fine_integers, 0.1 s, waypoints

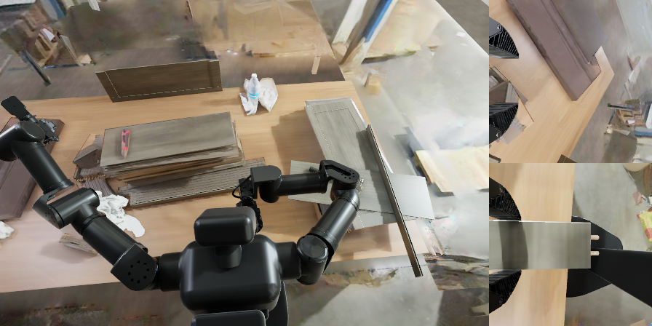R 200 -69 213, -26 -1 -97, -7 100 0, 62. L 583 729 485, 54 54 -64, 71 -70 0, 55. Camera -175 -42 1289, 55 -3 -83, -8 -100 -2
20017,-6894,21280,961,-28747,86,6177,58296,72892,48508,-23893,-9986,-11145,5455

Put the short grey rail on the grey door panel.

23985,-7251,22276,-5129,-27391,-1625,2066,58290,72896,48519,-23868,-10014,-11147,5500
